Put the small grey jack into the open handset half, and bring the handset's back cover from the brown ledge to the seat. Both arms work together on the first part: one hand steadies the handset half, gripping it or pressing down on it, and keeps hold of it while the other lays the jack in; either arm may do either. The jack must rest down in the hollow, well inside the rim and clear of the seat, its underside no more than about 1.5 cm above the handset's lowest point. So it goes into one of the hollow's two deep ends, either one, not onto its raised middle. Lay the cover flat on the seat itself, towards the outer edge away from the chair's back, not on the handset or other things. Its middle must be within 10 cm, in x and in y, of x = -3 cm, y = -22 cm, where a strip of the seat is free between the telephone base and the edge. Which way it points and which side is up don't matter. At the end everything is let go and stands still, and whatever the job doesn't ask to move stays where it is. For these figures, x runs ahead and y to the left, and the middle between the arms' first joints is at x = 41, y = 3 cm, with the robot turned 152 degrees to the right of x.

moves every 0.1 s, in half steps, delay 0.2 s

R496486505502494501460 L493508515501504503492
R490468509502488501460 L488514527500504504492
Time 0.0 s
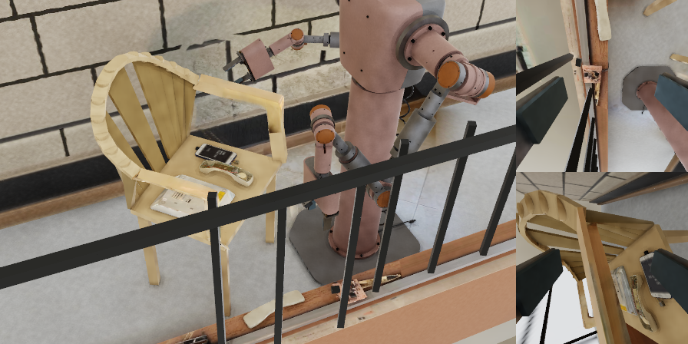C543 R476841742416537460532593519078e619820778 L549829551502600501458500591078e595820568

R472434503507474499471e415546591 L474530563500512511500
R455406498510464498487e355564619 L462544590501518518500
R447410457520460496495 L456552608502522521500
R447426417522460490500 L456556614502524521500e548536535
R464456390528468486500 L457556617502524521500e553532524
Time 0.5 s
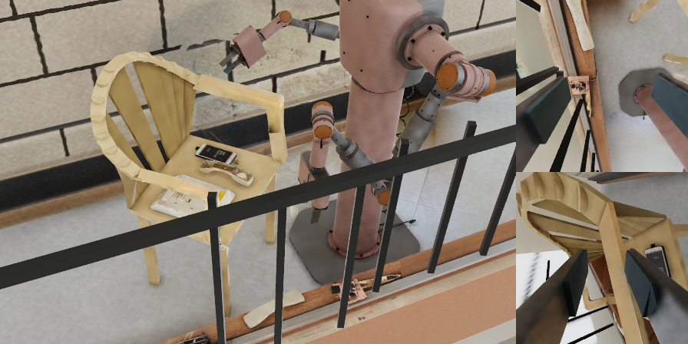C543 R470829741428543446532590529032e599828792 L542836566492600502469496595072e599825575

R478482377531476483500 L457556617502526521500
R495514373536478479500 L459556617501524522500
R504534373540478474500 L459556617501524522500
R516556387541480472500 L460556618501524522500e541516505
R522572396541480472500 L459556615501524522500e535510496
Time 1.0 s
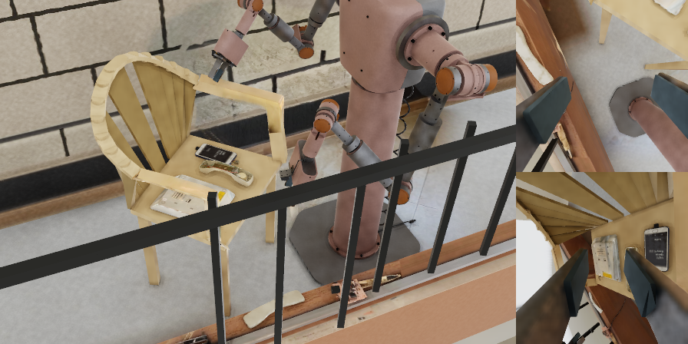C543 R465829710456574449539567563031e544835781 L528851601469595508496491599072e612833585

R528586412542482470500 L461556616499526522500
R532594422542484469500 L462556614499522522500
R538602434542484470500 L462556614499522522500
R542606444541484472500 L459556615501524522500e513506521
R547610468536486472500 L457560610501522522500e507504523
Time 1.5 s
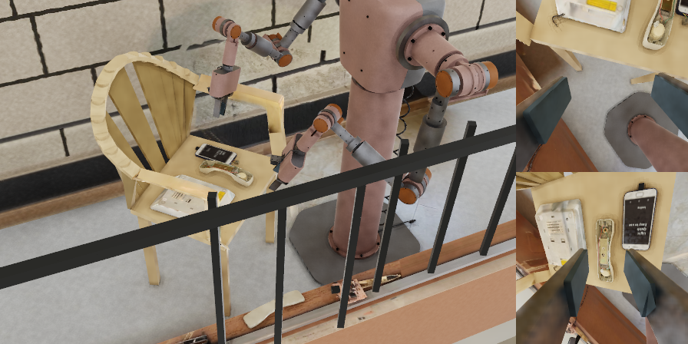C543 R471850691484595475541530586031e525829760 L517863629453587516518492598072e619836588

R550610487531488474500 L456562603498522523500
R541588501521490483500 L459558582498518519500
R533572510513492486500 L462554560500514515500
R522546510508496492500e499502508 L472538533500508509500e499500526
R513526506504498495500e495500511 L483526514500504504500e502502525
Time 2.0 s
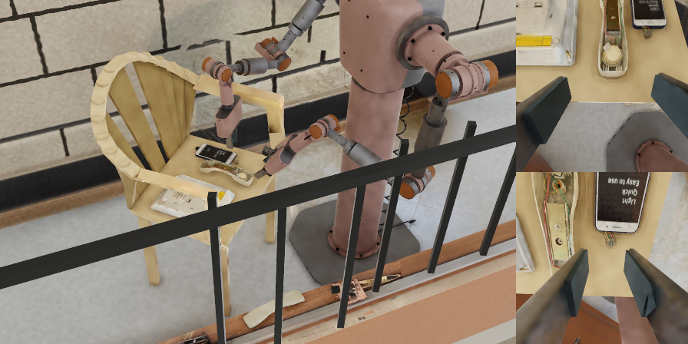C543 R482877687506600502535496594031e524826749 L506877656441576526539498592072e620837595

R505510502 L489512504
L495504496
R500496496 L499502493
R500496496 L499502493
R500496496 L499502493
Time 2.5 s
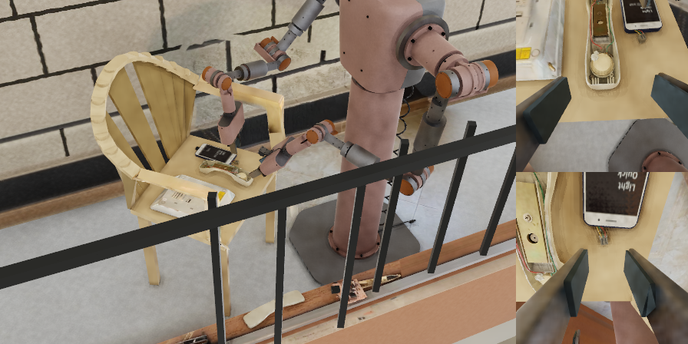C543 R485883688510599505533492594031e524826750 L503882661439574529543500590072e620837598

L499502493
L500502496
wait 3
R503516499
R508530497
R509550500500502500500
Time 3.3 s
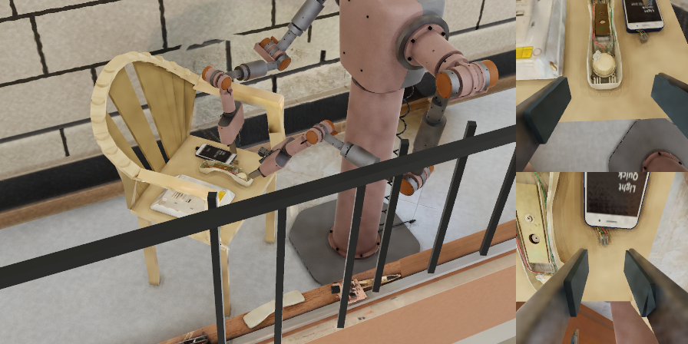C543 R484883688509599505533493594031e524826750 L503882660439574529542500591072e620837598

R508564501
R506556505
R502544505
R498530505
R496522505
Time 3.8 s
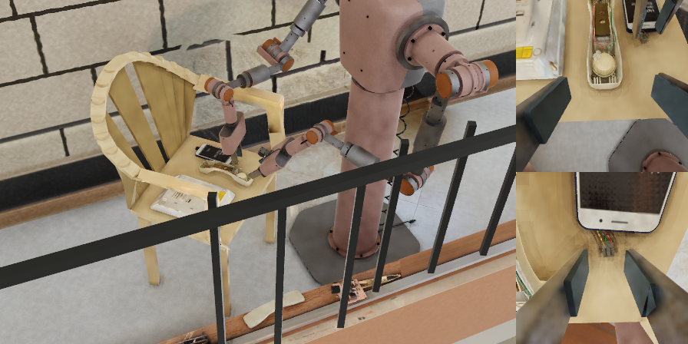C543 R485895688509599504534493594031e527828751 L503882660439574529542500591072e620837598

R497512503e490498507
Re490498507
hold
hold
hold
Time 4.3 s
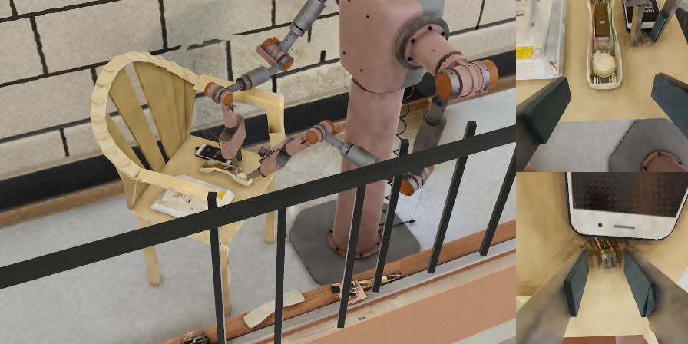C543 R485899689510599504533493594031e526828752 L503882660439574529542500591072e620837598

R500500500500500500495
R500500500500500500495
R500500500500500500492
R500500500500500500492
R500500500500500500492
R500500500500500500492
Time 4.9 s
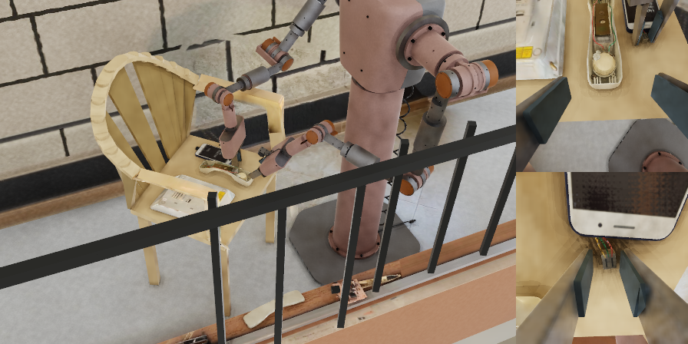C543 R485899689510599504533493594022e526828752 L503882660439574529542500591072e620837598

R500500500500500500492
R500500500500500500493
hold
hold
hold
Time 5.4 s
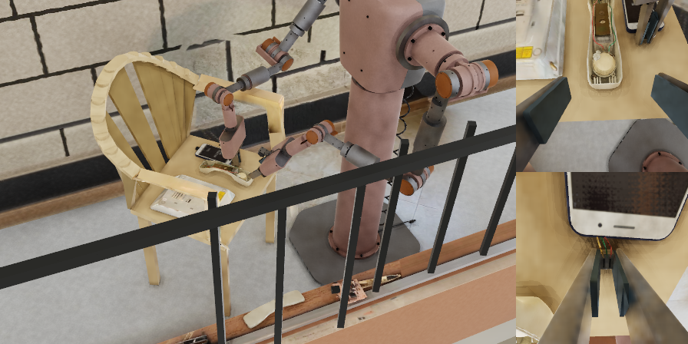C543 R485899689510599504533493594010e526828752 L503882660439574529542500591072e620837598

hold
R506488496 L490512502
R510476493 L482524505500498500500
R502454495499490502500 L467544509
R495436496497480503500 L456558515498498499500
R481434494492448503500 L459552513
R471442496487420505500 L467540514
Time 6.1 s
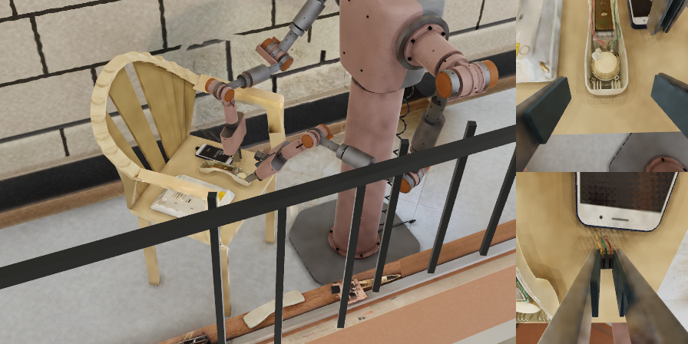C543 R486893688509600504529493596010e525827752 L498889662439574528542500591072e617836601

R453462492486414502500 L476528509
R438482488486414498500 L483520508
R430492484486414496500 L492508503502500501495
R426494484486414496500 L497502501500500500495e492498488
R428496485488420497500 L500500500500500500492e490498487
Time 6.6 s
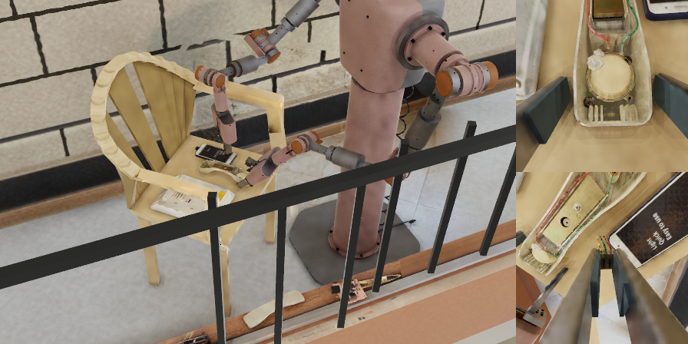C543 R476882685508600497454506588010e513821755 L492897664439574527541500591070e610834605

R436498487488426497500 L498498499500500500492
R456514491493452497500 L500500500500500500492
R472530494496476498500 L500500500500500500492
R488530497498488499500 L500500500500500500492
R496526500 L500500500500500500492
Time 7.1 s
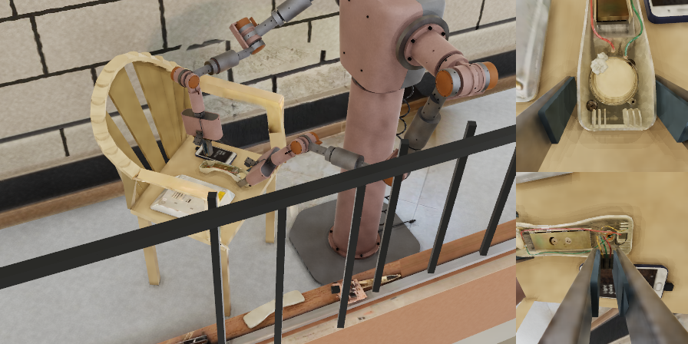C543 R460883682514599494411515543010e500811751 L491897664438574527540500591058e609833604

R500514500 L500500500500500500493
L500500500500500500495
L500500500500500500495
L500500500500500500495
R501514498500502500500 L500500500500500500506
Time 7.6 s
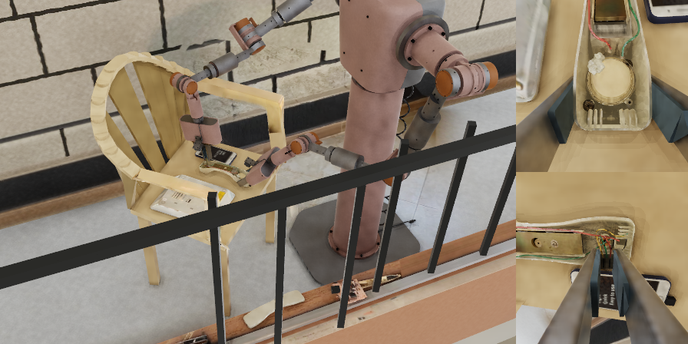C543 R459888682515599494410516540010e500810750 L491897664438574527540500591051e609833604

R503526497
R503530497
R503532499
R502528501
R502524501
R500514500
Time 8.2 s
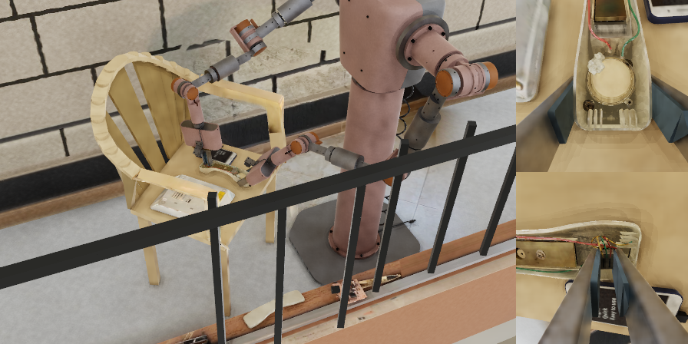C543 R460894681514599493410516541010e502811748 L491897664438574527540500591051e609833604

R499506502
hold
hold
hold
hold
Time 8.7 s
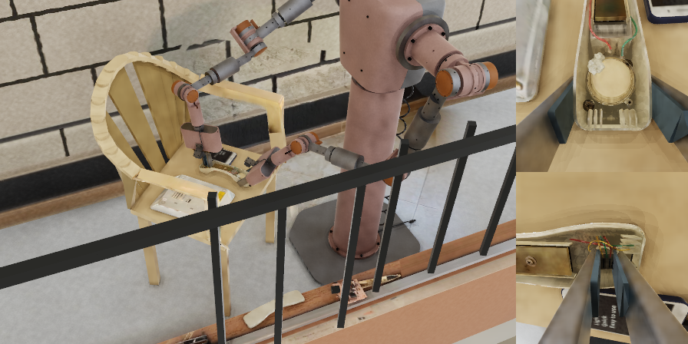C543 R460896680515599493410516541010e502811747 L491897664438574527540500591051e609833604

hold
R502504505
R505506509
R503506508502502501505
R503504503500502500505
hold
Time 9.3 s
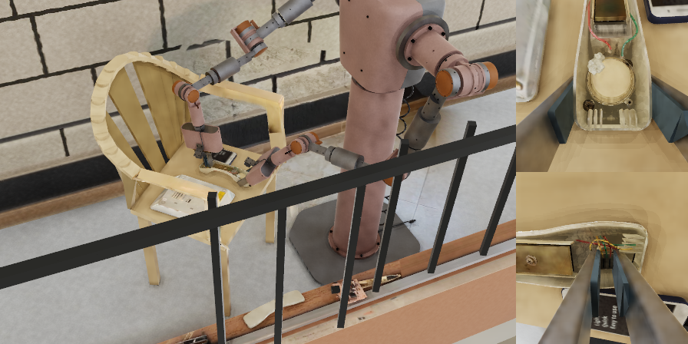C543 R460896681514599493410516540011e502811748 L491897664438574527540500591051e609833604

R501502503
R501502503
R501504503
R501490503
R502474501
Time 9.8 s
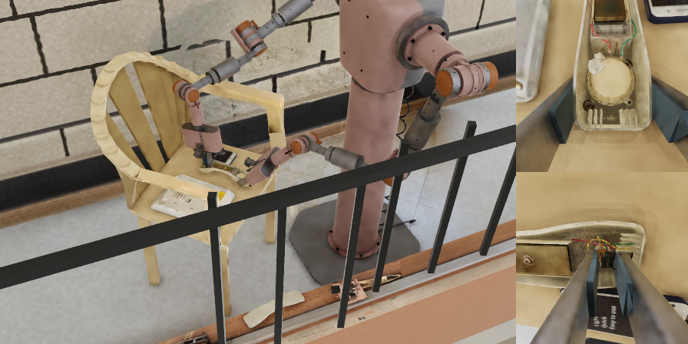C543 R460896681514599492410516541013e502811748 L491897664438574527540500591051e609833604

R501460498
R498452499
R502430501500500500540 L500500500500500500516
R506412507500500500540 L500500500500500500516
R509418510499498502540 L508488497500500500505
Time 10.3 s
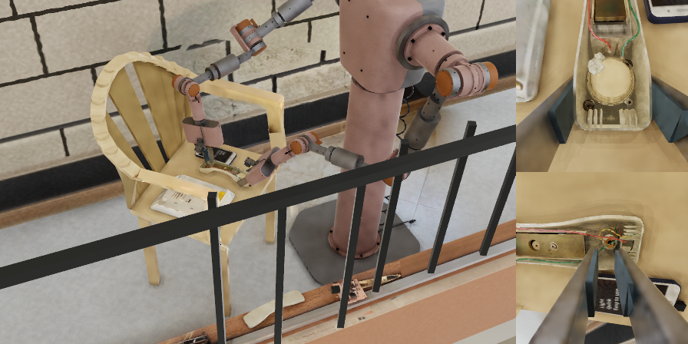C543 R461888681515599494410516541024e501811750 L491897664438574527540500591056e609833604

R513430515499498502524 L516476494
R510452511500500500509e504506506 L530448487
R506470507e505504498 L546428481
R504486502 L546428481
R500496500 L539438482
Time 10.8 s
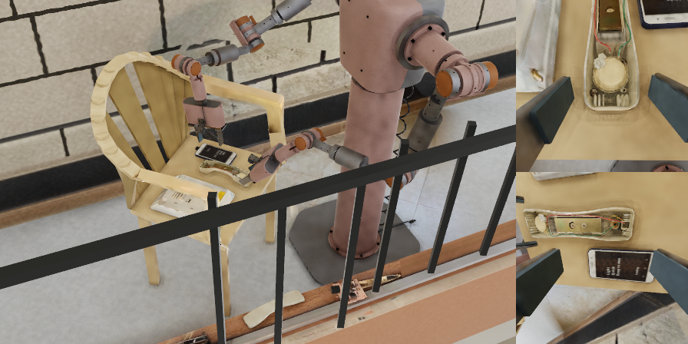C543 R463871684514599494410515541077e499811754 L495889662439574527540500592066e613835601

L526458490
L516474494e519504506
L508488497e513504510
L503496499
hold
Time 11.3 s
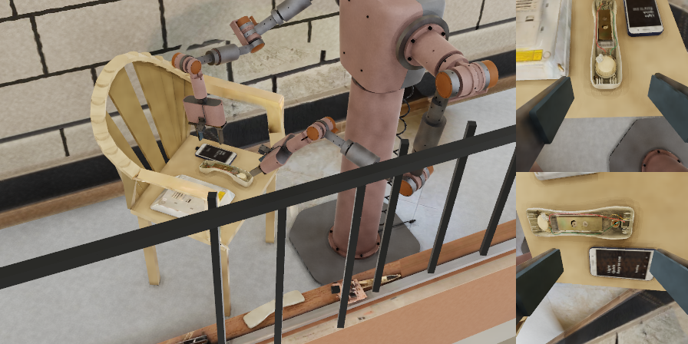C543 R463870684514599494410515541077e500811754 L504878659439574527541500591066e619837597

hold
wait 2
L496504485500496500500e501500498
L487512446497488497500e501500494
L475522395495478491500e500500491
L471530345497470488500e499498487
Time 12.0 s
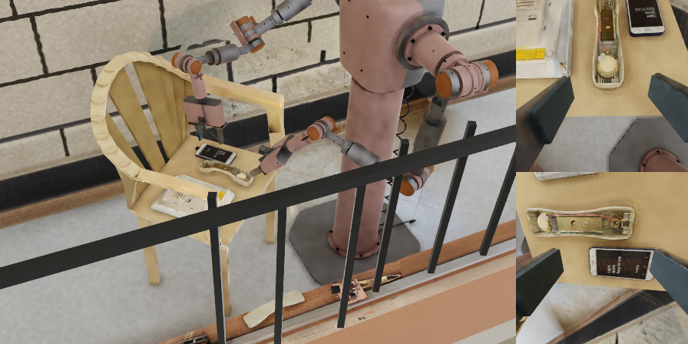C543 R463870684514599494410515541077e500811754 L503878657439575526539500592066e620837597

L475534305496462485500e502498481
L489536274497452483500e503498479
L508534261497450481500e503498479
L530532255500448480500e503498479
L549528261501446483500e504498480
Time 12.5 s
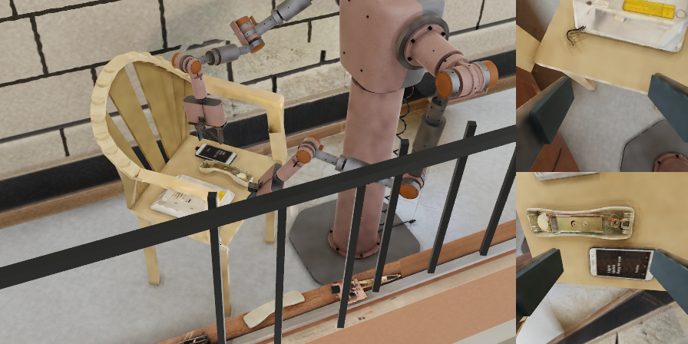C543 R463870684514599494410515541077e500811754 L498886610444582504507500600066e620836594

L567524280503450484500e504498482
L579520303505452485500e503498484
L581514337506456487500e502498486
L575512371506464492500e502498490
L558508410505474494500e503498493
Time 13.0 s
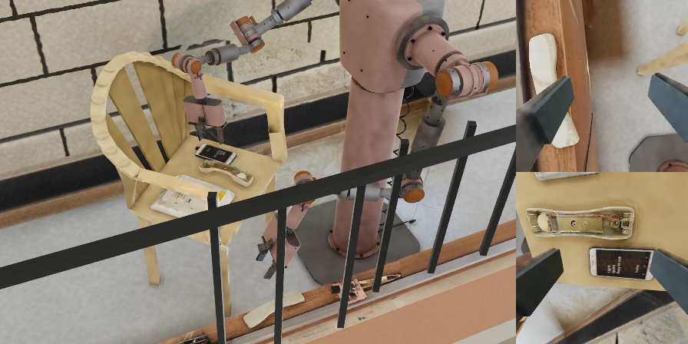C543 R463870684514599494410515541077e500811754 L513892554461590484463501593066e621836589

L536504448504484495500e500498496
L513502480e501500498
L502500495
L500500500
hold
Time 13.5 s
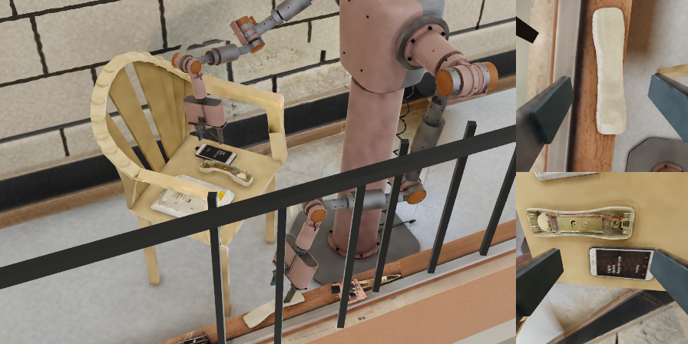C543 R463870684514599494410515541077e500811754 L524894537468593480447500585066e621835588

hold
L496512498500500500495
L495524498500500500495
L491544496e506498476
L487556494e505496469
L488556492
L488548492
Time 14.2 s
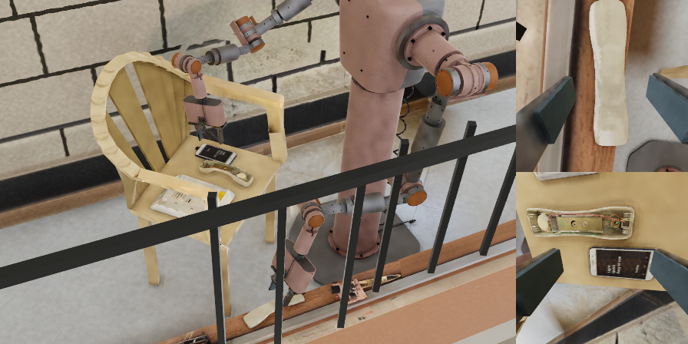C543 R463870684514599494410515541077e500811754 L522901536468593481447499585063e621835585

L490534493
L494524495e499496478
L496512498e504498482
hold
hold
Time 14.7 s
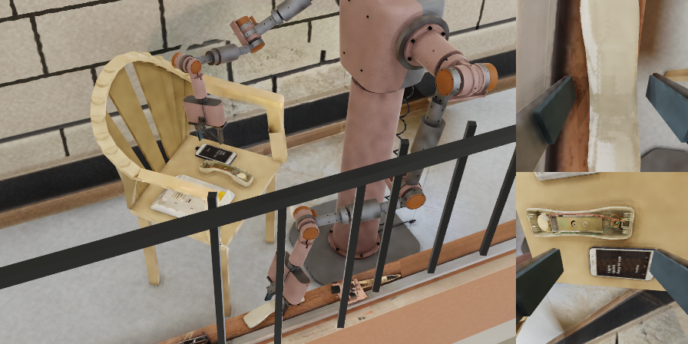C543 R463870684514599494410515541077e500811754 L519910535468593481447499585063e619834581

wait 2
L500500500500498500495
L498500499499500502495
L499500502500500500490
L500498500500500500490
L500500500500500500490
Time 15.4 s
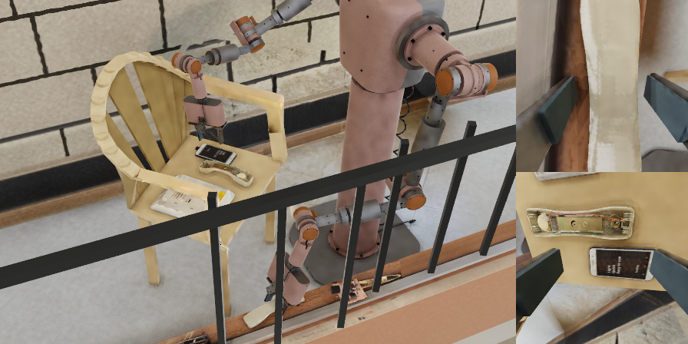C543 R463870684514599494410515541077e500811754 L519910535468593481447499585057e619834580

L501500498500500500490
L500500500500500500490
L500500500500500500490
L500500500500500500490
L500500500500500500492
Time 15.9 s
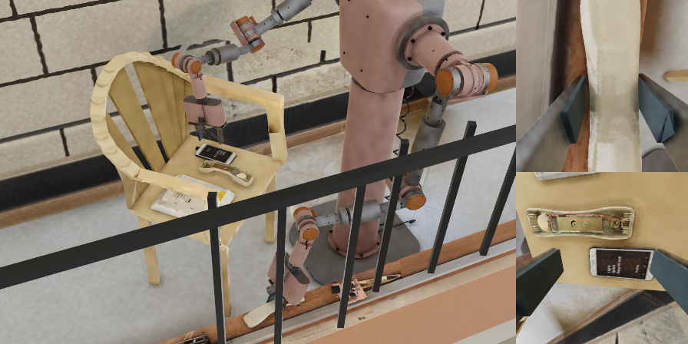C543 R463870684514599494410515541077e500811754 L519910535468593481447499585038e619834580

L500500500500500500495
L500500500500500500495
L498484504500500500505
L497468507
L491436531501492503500
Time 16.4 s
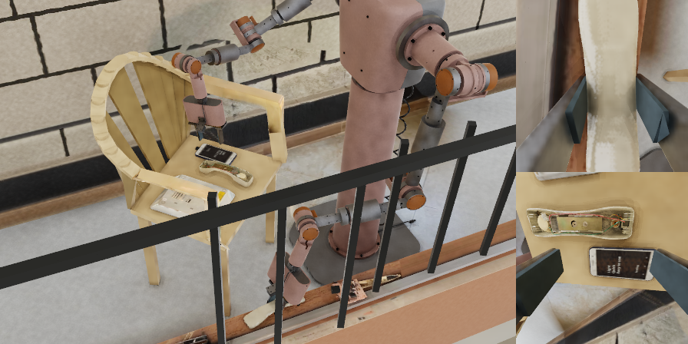C543 R463870684514599494410515541077e500811754 L519910535468593481447499585036e619834581

L484410550503486503500
L486420586502484505500e501508538
L492440610504482506500e511510544
L497454625505486504500
L500462627503484503500
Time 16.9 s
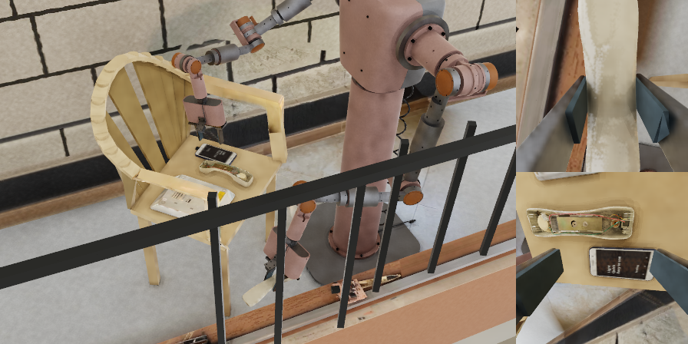C543 R463870684514599494410515541077e500811754 L517893547468592478437497578036e619835588

L489468629502484505500e500502555
L483472631505484504500e491498540
L472476627503486503500
L463480628504482506500
L453486626505482504500e453484532
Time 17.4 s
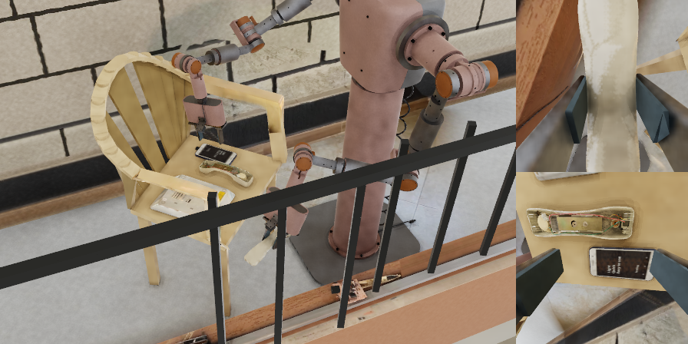C543 R463870684514599494410515541077e500811754 L515884580469592476425492566036e617836602

L447488623505484504500e435480484
L442490616500486504500
L438492615502486505500
L430510598501486503500e383442457
L418520582501488503500e364416452
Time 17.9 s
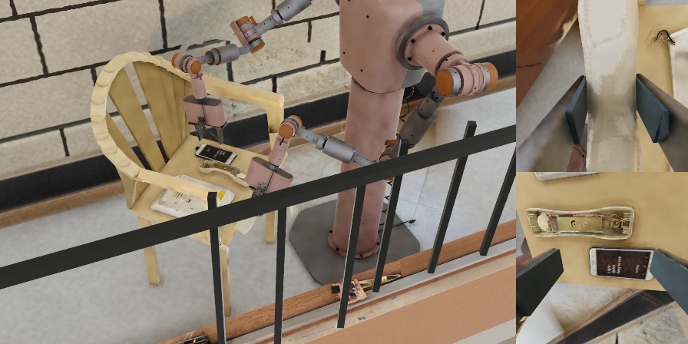C543 R463870684514599494410515541077e500811754 L502881612469591474414485549036e602829608

L433538542497494501500
L454552515496498500500
L477548503
L489536495
L495526498
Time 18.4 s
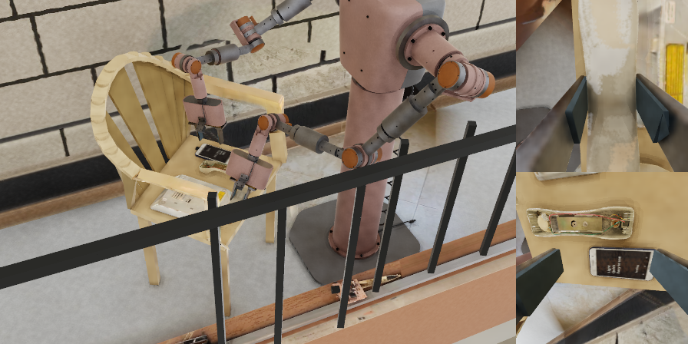C543 R463870684514599494410515541077e500811754 L488891628470592474410482541036e577813600

L501522498
L500512500
L499504502
hold
hold
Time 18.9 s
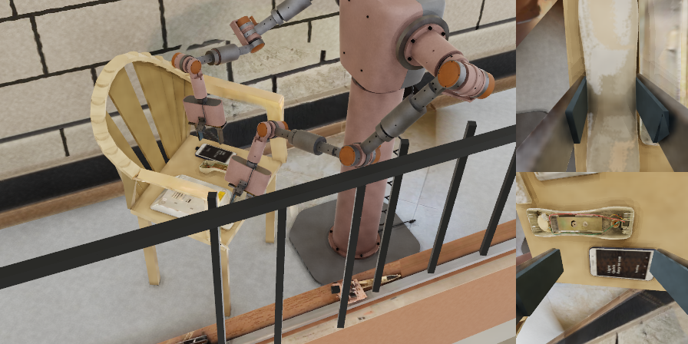C543 R463870684514599494410515541077e500811754 L487896627469591474411482541036e575812599

L500500500500500500514
L500500500500500500513
hold
hold
hold
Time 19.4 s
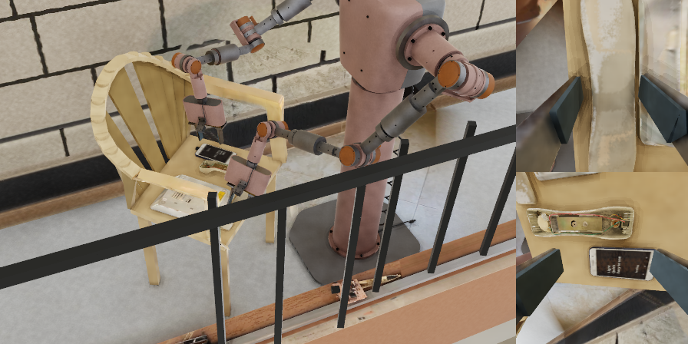C543 R463870684514599494410515541077e500811754 L487896627469591474411482541049e575812599

hold
L503488503
L508476508
L516454514
L520438518e529526513
L537428506500500500530e544540509
L553424493502498501530
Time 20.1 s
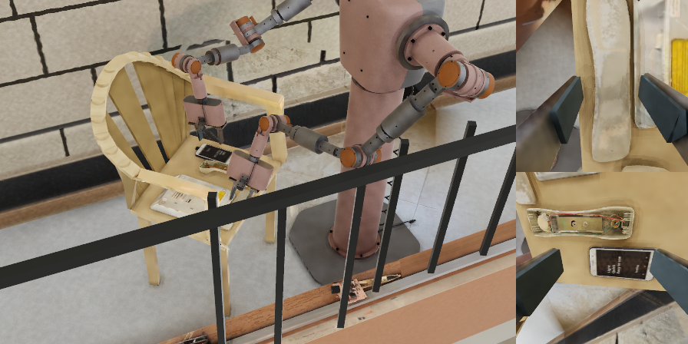C543 R463870684514599494410515541077e500811754 L489889629469591473411483542049e577813598

L549434489502500501511
L543450482e538528493
L530470487e533524508
L518482493
L508490497
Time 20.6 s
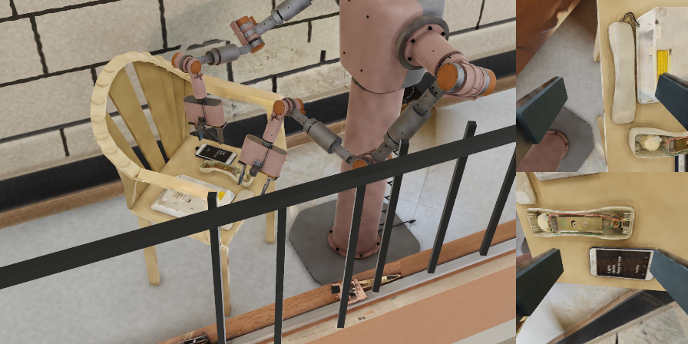C543 R463870684514599494410515541077e500811754 L500873627469591472411483542079e585821597

hold
hold
hold
hold
hold
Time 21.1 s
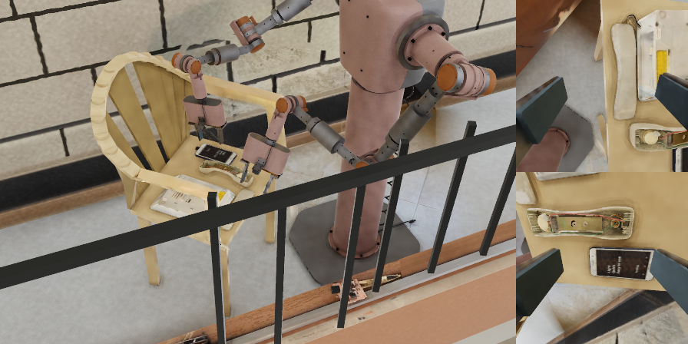C543 R463870684514599494410515541077e500811754 L502871627469591473411482542079e587822597

hold
hold
hold
hold
hold
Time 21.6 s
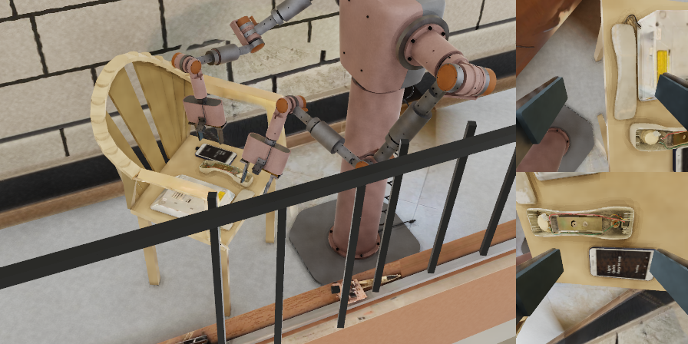C543 R463870684514599494410515541077e500811754 L502871627469591473411482542079e587822597

hold
hold
hold
hold
hold
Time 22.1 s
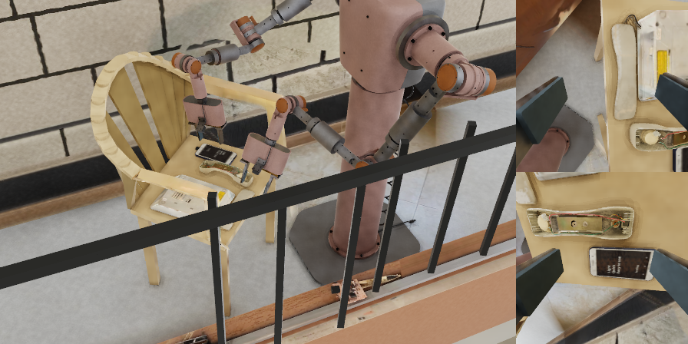C543 R463870684514599494410515541077e500811754 L502871627469591473411482542079e587822597

done
